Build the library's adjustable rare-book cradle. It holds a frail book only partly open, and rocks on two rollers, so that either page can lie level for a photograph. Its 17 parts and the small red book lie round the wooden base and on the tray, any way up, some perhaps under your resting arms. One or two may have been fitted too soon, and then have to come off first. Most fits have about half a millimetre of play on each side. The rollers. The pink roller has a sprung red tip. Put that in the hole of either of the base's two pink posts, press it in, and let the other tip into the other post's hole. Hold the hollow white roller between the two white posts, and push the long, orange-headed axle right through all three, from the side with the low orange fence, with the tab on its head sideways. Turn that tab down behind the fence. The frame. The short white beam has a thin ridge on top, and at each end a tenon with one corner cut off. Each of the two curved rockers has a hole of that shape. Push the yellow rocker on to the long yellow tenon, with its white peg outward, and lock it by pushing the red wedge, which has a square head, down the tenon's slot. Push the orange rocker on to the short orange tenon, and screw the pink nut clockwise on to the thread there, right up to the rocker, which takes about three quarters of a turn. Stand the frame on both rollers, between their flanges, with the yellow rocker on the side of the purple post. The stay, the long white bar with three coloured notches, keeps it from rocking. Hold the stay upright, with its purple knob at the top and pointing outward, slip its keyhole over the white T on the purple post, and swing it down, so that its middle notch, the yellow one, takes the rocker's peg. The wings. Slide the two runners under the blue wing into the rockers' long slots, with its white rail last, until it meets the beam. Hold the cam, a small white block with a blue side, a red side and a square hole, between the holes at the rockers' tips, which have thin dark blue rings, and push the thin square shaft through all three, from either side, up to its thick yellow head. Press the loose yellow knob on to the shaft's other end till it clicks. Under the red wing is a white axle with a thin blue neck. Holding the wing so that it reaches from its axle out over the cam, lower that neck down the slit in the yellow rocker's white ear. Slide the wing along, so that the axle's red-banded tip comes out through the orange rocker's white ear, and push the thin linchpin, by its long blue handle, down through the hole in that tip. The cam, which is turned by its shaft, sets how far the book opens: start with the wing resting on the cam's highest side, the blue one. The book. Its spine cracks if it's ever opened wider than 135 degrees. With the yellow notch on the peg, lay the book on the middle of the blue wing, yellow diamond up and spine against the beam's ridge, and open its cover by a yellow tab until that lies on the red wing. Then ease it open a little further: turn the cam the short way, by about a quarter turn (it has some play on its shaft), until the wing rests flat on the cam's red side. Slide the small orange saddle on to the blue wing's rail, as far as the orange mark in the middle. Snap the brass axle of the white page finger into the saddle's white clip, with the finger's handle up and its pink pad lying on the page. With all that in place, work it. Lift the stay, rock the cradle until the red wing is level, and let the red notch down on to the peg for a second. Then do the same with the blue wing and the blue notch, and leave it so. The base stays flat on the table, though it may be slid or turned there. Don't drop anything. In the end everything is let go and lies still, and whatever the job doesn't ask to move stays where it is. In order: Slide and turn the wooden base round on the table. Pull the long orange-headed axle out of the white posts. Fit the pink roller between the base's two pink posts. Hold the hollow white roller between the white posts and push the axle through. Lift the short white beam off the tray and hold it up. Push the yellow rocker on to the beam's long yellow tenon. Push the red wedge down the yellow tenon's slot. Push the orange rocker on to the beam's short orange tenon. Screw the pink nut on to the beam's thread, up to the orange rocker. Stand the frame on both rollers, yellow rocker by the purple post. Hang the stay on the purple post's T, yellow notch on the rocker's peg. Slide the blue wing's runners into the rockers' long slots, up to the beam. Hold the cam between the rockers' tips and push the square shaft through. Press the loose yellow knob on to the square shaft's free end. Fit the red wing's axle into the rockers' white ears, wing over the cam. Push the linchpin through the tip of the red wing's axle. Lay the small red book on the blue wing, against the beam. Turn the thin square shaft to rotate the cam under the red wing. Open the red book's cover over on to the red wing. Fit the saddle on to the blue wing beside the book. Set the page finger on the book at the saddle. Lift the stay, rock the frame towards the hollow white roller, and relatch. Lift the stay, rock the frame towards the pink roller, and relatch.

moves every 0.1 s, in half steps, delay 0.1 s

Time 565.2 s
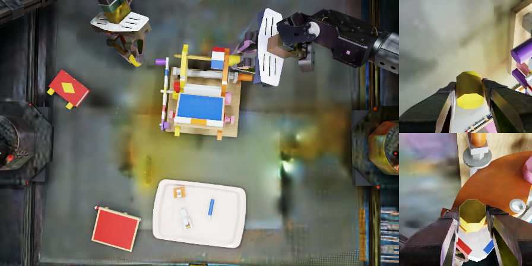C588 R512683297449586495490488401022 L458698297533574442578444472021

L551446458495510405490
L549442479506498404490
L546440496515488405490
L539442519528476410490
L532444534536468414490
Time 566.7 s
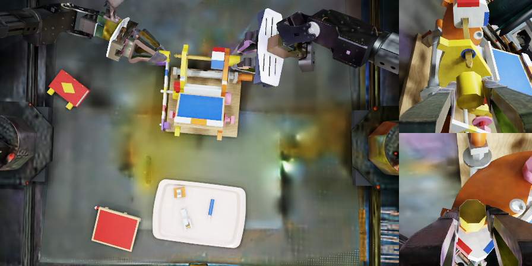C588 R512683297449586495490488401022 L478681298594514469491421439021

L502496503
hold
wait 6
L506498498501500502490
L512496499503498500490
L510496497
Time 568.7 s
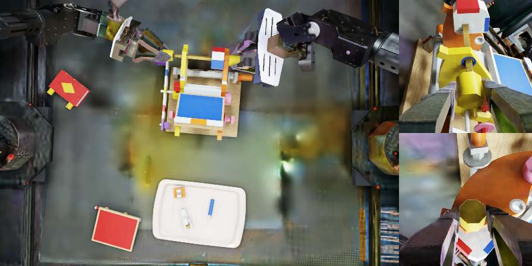C588 R512683297449586495490488401022 L480680298594513470491422438021

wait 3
L502500499
L502498499
L503498500
L506498501
L507500500
L508500501
L507502502
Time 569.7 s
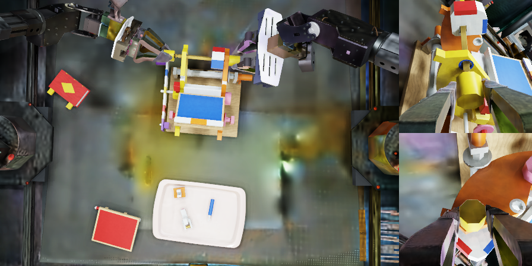C588 R512683297449586495490488401022 L481680298594513469490423437021

L508502501
L507502500
L509502499
L507502500
L506502498
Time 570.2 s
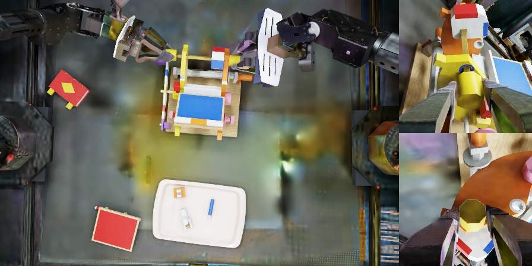C588 R512683297449586495490488401022 L482679298594514470491423437021

L506502498
L506502498
L504502499
L503502498
hold
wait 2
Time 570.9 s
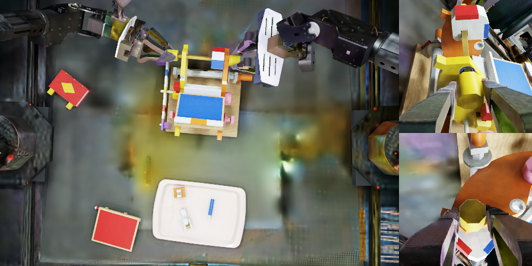C588 R512683297449586495490488401022 L483680298594513470491423437021

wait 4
L503502498
L507502500
L509502499
L512500499
L512500499
L510498497
R496500501 L510498497
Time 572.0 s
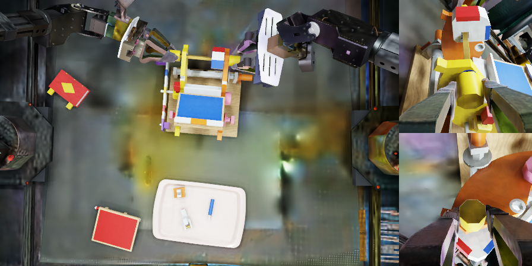C588 R512683297449586495490488401022 L484680298594513470491422438021

R493502500 L512500499
R488500501 L512500499
R487500502 L513498498
R486498501 L512496496
R486498501 L512498496
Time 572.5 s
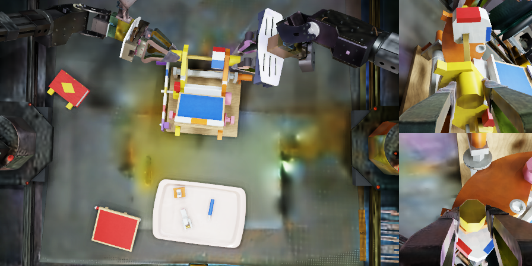C588 R513683297450586495490488401022 L485680298594513470491422438021

R491498501 L506498498
R497498500 L502496499
R499498498 L500496500
R498498501
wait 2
R498496501
R498496501
hold
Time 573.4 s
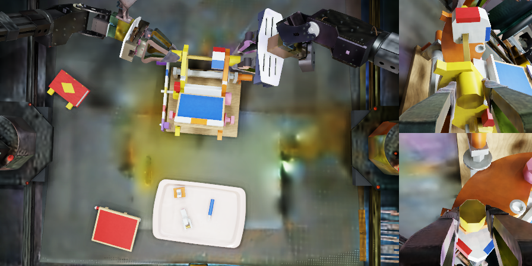C588 R513683297450586495490488401022 L485680298594513470491422438021

hold
hold
R498498501501500502514 L500498500500500500521
R498498501501502502509 L500496500500500500521
R498498501502500499507 L500498500500500500517
R505500504
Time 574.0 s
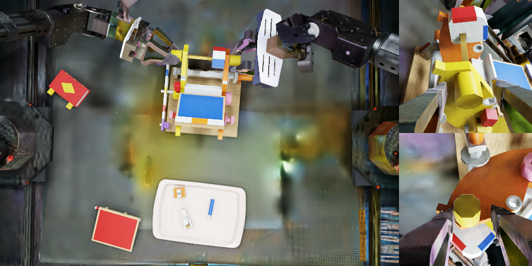C588 R512682296449586495490488401031 L485680298594513469491422438039

R505502504
R502500506
R501498504
hold
R501500504
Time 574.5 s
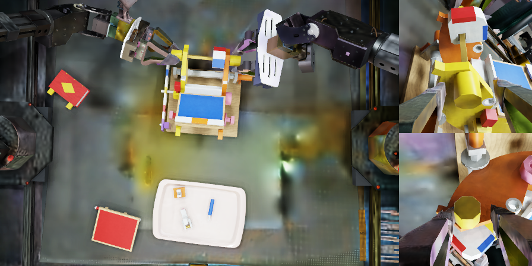C588 R512683296450586495490488401031 L485680298594513469491422438042

R499498506
R499498506
R498498504
hold
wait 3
R514476499501498502500 L473494507
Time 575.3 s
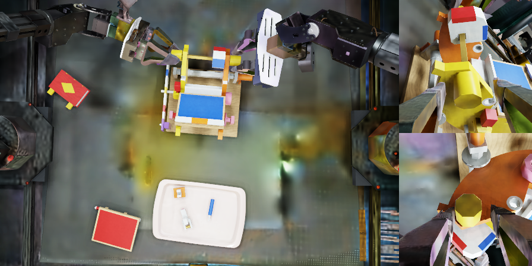C588 R512682296450586495490489401031 L485680298594513469491422438042

R529452499 L446490515
R540430470520464503500 L412480475508512501500
R546424441537432503500 L392474430517524503500
R547438419546414501500 L403476380527540503500
R547454409546410499500 L418486357530550503500
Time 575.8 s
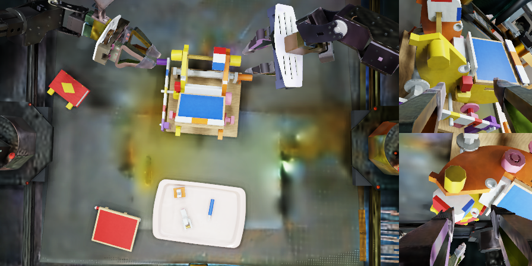C588 R518669291449586495516504401031 L471674292591516462484428433042

R548468413547408500500 L433500344534560502500
R550472419547410500500 L443510334538568502500
R550478426547410500500 L440520333543576498500
R547482429549410499500 L434526338545582494500
R543486437549410499500 L425532357546584491500
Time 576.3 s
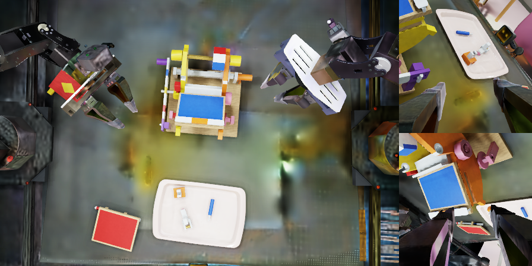C588 R527659274451587494573538444031 L457673258564533430448452429042

R541488440549410499500 L420534370545584490500
R537488448548410502500 L413536388543584488500
R532490452547410500500 L411536402544586485500
R525488457550410501500 L411536422541586482500
R519488459550410501500 L410536434539586479500
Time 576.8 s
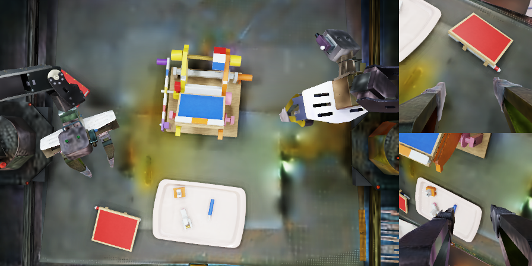C588 R535653262452587496585548521031 L440678233518557420407484467042

R512482462551410502500 L415534451538586477500
R507478465552410504500 L419534460537588476500
R500470466551410505500 L427532474534588475500
R498470467551412505500 L434530484534588475500
R499472471546420506500 L442528495533586474500
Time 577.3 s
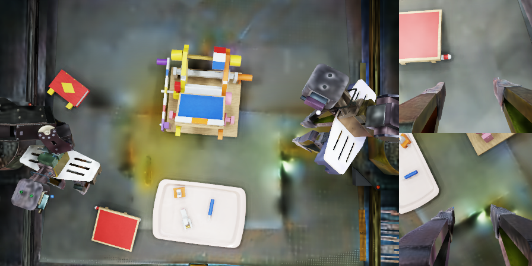C588 R538648254452587498544527586031 L424683224486579441406508534042

R498474474544428505500 L450526499532588472500
R497480480532448504500 L464524502530588473500
R495486484524462502500 L472522503529588472500
R497494492513480501500 L490516500528588470500
R496498495506490501500 L505512496526588468500
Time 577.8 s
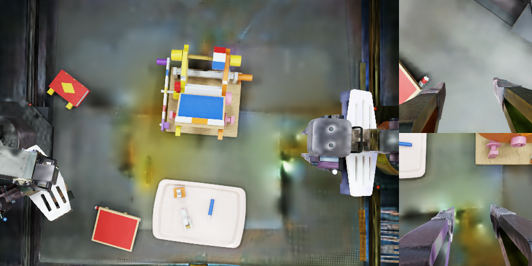C588 R539643249449586499502502600031 L416686224479594474454514588042

R495500496 L534512475525586467500
R495502496 L556516454522586466500
R495504496 L568534433517572473500
R495504496 L569552425515556479500
R495504496 L545560450510532490500
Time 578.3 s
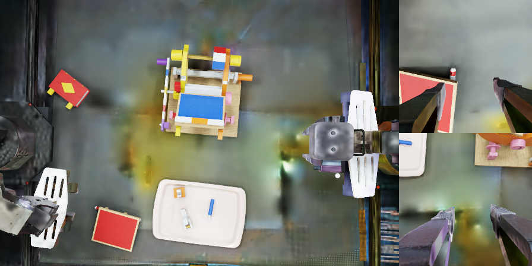C588 R539643249449586500500501600031 L426688215497600497517503598042

R496504498 L519562476508516497500
R496504498 L506542495503506500500
L500528503
L493520508505502504500
L491518509506500505500
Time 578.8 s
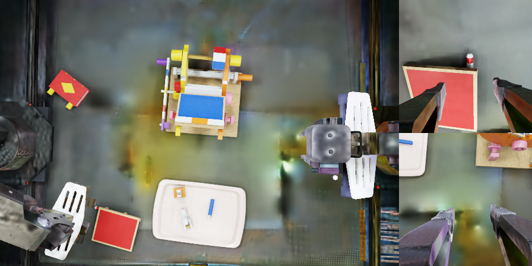C588 R539643249449586499499500600031 L431695210502600499528501596042

L491518509506500505500
L493518508504500505500
L495512506
L497506502
L498504501
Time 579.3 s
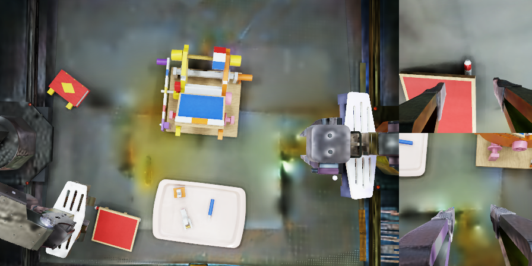C588 R538643248449586499499500600031 L430696210500600501528499596042

hold
hold
hold
hold
L500512500500500500480
L500526503500498500480
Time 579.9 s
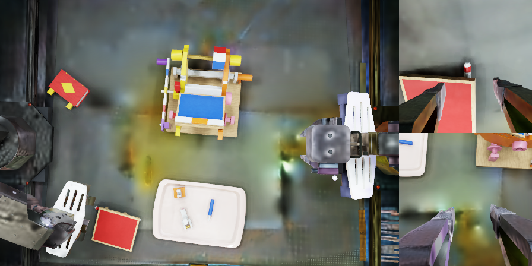C588 R538643249449586499499500600031 L430697211500600501528499596037

L501532502500498500489
L501532502
L501522502
L501516502
L501510502
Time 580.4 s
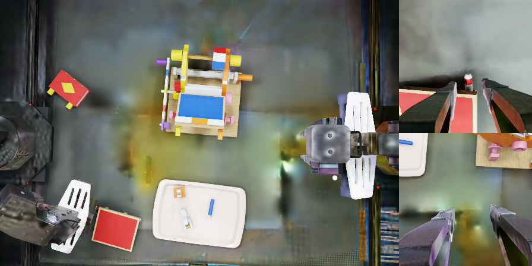C588 R538643249449586499499500600031 L430703211499600501528499596022

L500510503
L501508502
L500510503
L501516502
L498522501
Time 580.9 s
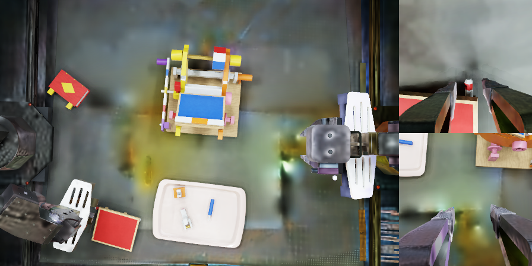C588 R538643249449586499499500600031 L430705211499600501528499596022

L500520500
L500516500
L500508500
hold
hold
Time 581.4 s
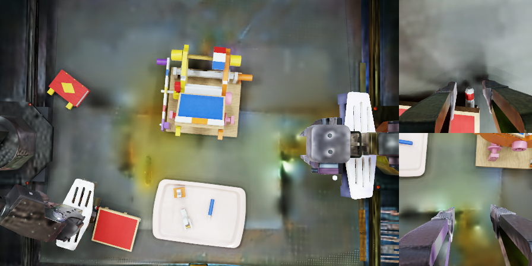C588 R538643249449586499499500600031 L430709211499600501528499596022

hold
L498500501500500500478
L498500501500500500478
L498500501500500500492
L500500500500500500493
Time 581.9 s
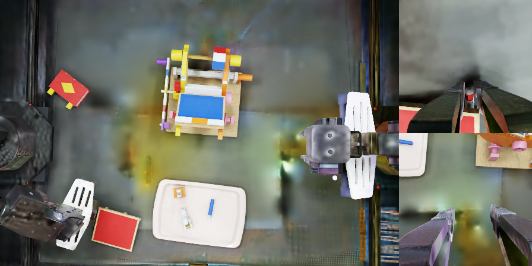C588 R538643249449586499499500600031 L430709211499600501528499596007

L500500500500500500493
L500500500500500500493
R486504495486512501500 L503470500500498500493
R472508488471524501500 L507442500499494498493
R448510483448546501500 L532424489484460495493
R431510481434560501500 L557420480470428490493
R423508489427568502500 L574426483462410488493
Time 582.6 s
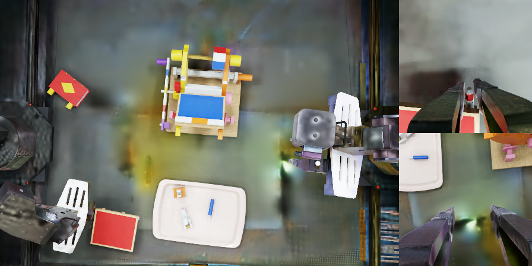C588 R532645246448585490517521596031 L431701210500600497513503599007

R419504495427570502500 L578432485459408488493
R420500506426570500500 L583432491457408489493
R419500515426570500500 L588430495456408490493
R418498527427572499500 L591426506453408490493
R420498536428572500500 L594424513453410490493
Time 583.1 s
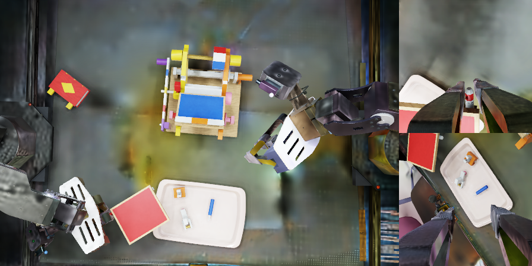C588 R514646246439575475560565547031 L446688209517595474445531578007

R423498547428570500500 L594420523450410489493
R423500557428572500500 L594416530449410491493
R426506559436566500500 L592410542446412490493
R428510558444558501500 L589408551445412489493
R442516532467534502500 L586402561443412487493
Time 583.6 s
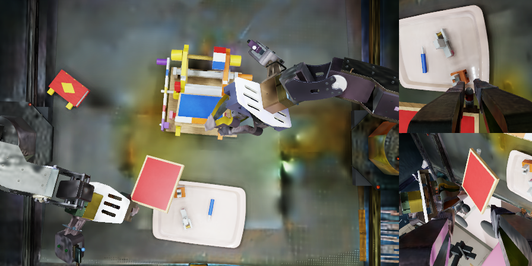C588 R497648257426562475567569473031 L463675216543582463414549509007

R454518509485516503500 L582400569443414487493
R474508499495506504500 L572404571445424486493
R490498493 L562410571449432485493
R497492492 L547424555462450486493
R499492496 L535438541473464487493
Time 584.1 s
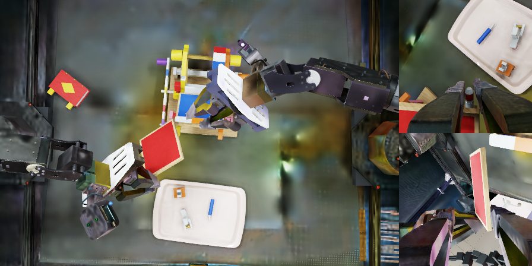C588 R489652260423559478562565457031 L476659230568565468431543441007

R501492494 L527454523485482489493
R501492494 L518466511494492492493
R501492494 L515472507497496492493
R500492497 L514474505500498493493
R500492497 L514474505500498493493
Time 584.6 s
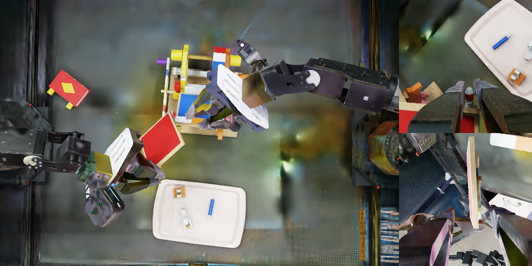C588 R489652260422559477562566458031 L478656233573561470439538430007

R502494499 L514474505500498493493
R500494500 L511480505500498493493
R500494500 L507488502
R500496500 L504492502
hold
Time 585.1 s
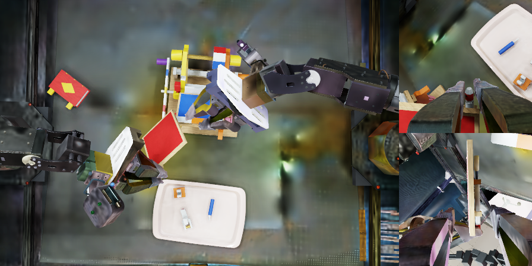C588 R489651260422559477562566458031 L480653233575559470441540430007

hold
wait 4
R481514494500498497500
R465530489499498496500
R458544486498500494500
R459546488498500494500
